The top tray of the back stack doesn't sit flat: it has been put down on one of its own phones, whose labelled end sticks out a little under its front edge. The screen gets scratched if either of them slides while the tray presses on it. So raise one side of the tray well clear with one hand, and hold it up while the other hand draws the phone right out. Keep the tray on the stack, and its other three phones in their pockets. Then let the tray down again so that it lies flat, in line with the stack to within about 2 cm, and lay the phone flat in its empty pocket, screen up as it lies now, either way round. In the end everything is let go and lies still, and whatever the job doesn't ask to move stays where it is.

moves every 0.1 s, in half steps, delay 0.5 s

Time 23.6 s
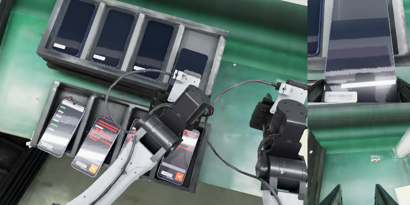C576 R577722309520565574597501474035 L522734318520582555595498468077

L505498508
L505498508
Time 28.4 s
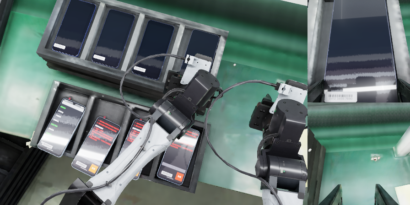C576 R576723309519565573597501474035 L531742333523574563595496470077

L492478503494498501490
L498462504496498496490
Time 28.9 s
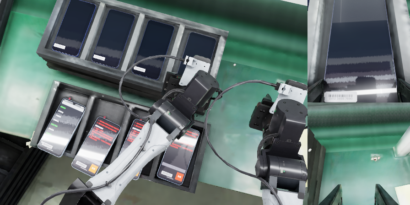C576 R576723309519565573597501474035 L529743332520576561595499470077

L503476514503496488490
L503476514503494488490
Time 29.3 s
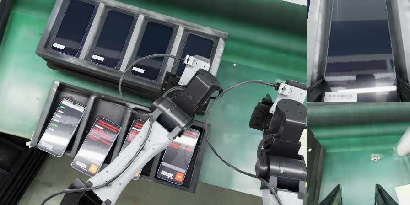C576 R576723309519565573597501474035 L528743331517579559595502469077

L505474514503494488490
L505474514503494488490
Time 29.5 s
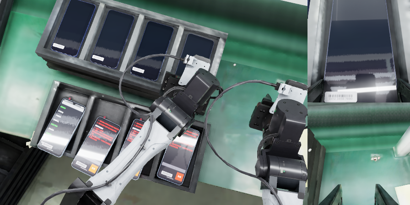C576 R576723309519565573597501474035 L528743331517579558595503469077

L505474512503494488490
L505476512503496488490
L505476512503496488490
L505478510503496492490
L511480507503498492490
L518480502505502492490
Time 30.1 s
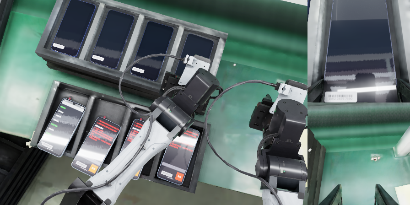C576 R576723309519565573597501474035 L528743331517579558595503469077

L518482500505502494490
L516484501506502496490
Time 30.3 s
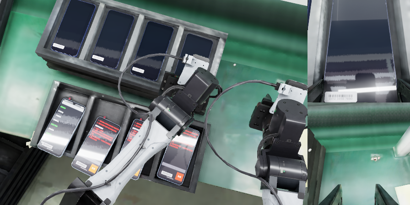C576 R576723309519565573597501474035 L527743331517580558595502470077

L514484499504504496490
L512488499
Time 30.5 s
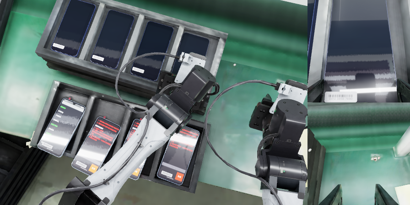C576 R576723309519565573597501474035 L526743332516580557596501472077

L510492497
L508496497
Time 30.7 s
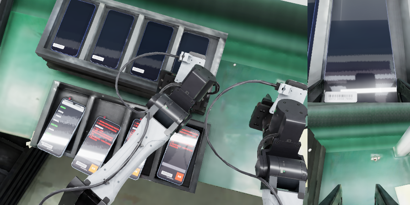C576 R576723309519565573597501474035 L526743332516580557596500472077

L506496498
L504498498
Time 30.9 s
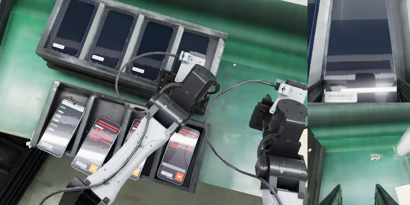C576 R576723309519565573597501474035 L526742333517580558596500473077

L504498498
L504498498
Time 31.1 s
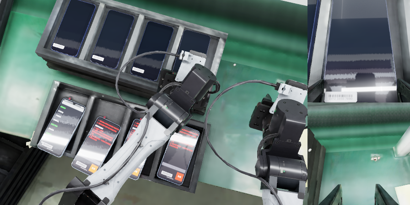C576 R576723309519565573597501474035 L526741333517579559596499473077

L504498498
L504498498
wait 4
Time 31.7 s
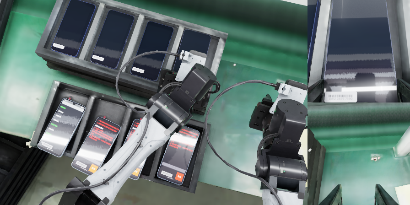C576 R576723309519565573597501474035 L527741333518579559596499472077

hold
hold
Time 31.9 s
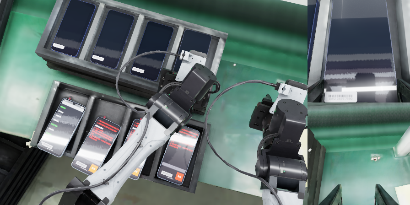C576 R576723309519565573597501474035 L527741333518579559596499472077

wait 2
L502502496500500500507
L505504492
L505510490498502502500
L501518488
L495522492496500504500
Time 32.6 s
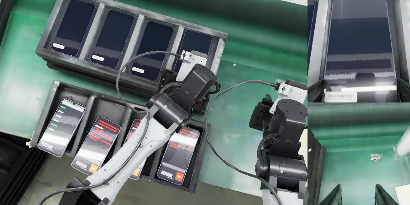C576 R576723309519565573597501474035 L527741333519579558596499471077

L491530493495498506500
L487534493493498507500
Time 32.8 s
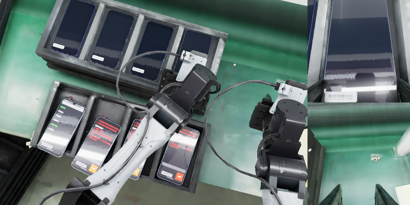C576 R576723309519565573597501474035 L527741333519579559596499471077

L487534493493498507500
L486534495493498507500
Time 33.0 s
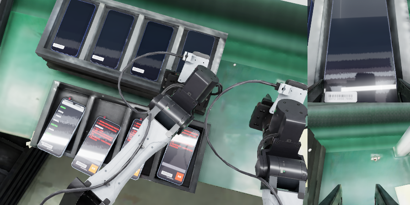C576 R576723309519565573597501474035 L529741332520579559595498470077

L486532497493498507500
L486532497493498507500
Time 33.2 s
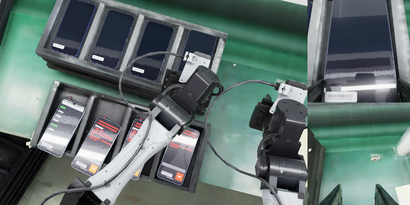C576 R576723309519565573597501474035 L529740332520578559595498470077

L486532497493498507500
L488532495493498507500
L488532495493498507500
L488530495495498506500
L490530495495498506500
L492524497494498504500
L496512498
L498506500
L498506500
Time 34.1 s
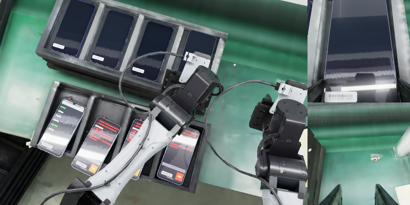C576 R576723309519565573597501474035 L529741332520578559595498470077

L498506500
L498506500
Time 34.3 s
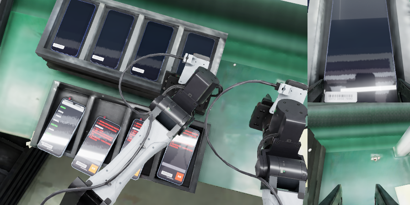C576 R576723309519565573597501474035 L528743331519580558595499470077

L498506500
L498504500
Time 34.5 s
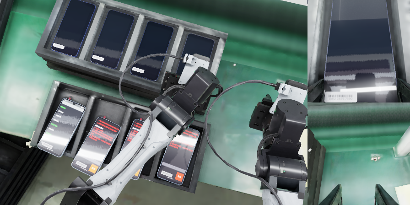C576 R576723309519565573597501474035 L528743331518580557595499470077

L498504500
L498504500
L498504500
L498504500
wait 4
L496502502500500502514
L494502504500500502506
L499480506504500498500
L508460505507502491500
L502430496511502489500
L493400485515502489500
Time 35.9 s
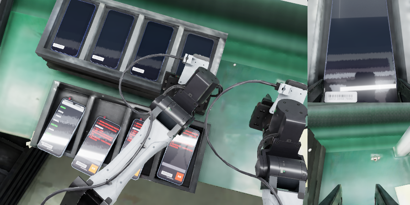C576 R576723309519565573597501474035 L528744331518580557596500471079

L477378460517504489500
L461356439519504488500
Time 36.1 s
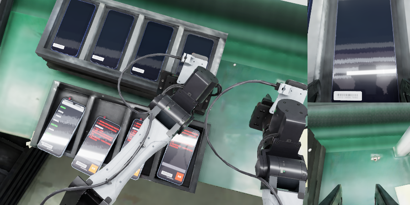C576 R576723309519565573597501474035 L527744332517580558596500472085

L454354428519504490500
L456370427517504493500
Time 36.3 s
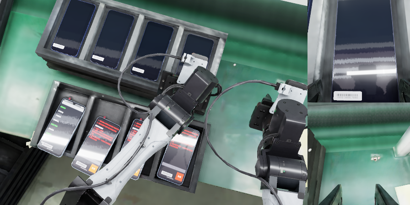C576 R576723309519565573597501474035 L527744332517580558596500472083

L476416448512506495500
L491450469508506495500
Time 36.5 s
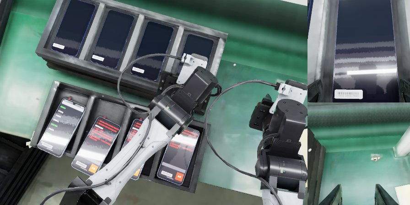C576 R576723309519565573597501474035 L526742331517580558596500472083

L498472482506506498500
L501476486504506498500
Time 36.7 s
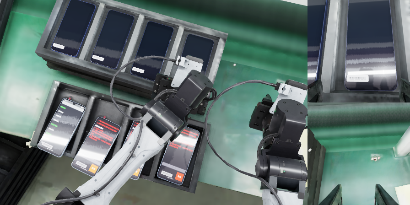C576 R576723309519565573597501474035 L522733327518578560596500472083

L503468486506506498500
L503464488508506495500
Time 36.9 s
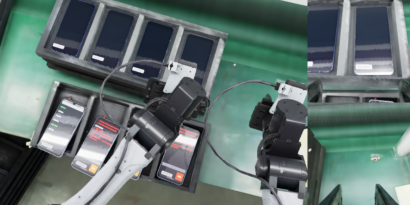C576 R576723309519565573597501474035 L519725322519575563596499472083

L503466488508504495500
L501470490506504496500
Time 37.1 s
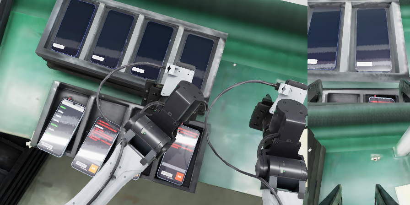C576 R576723309519565573597501474035 L518723321519575563596499472083

L502484496
hold
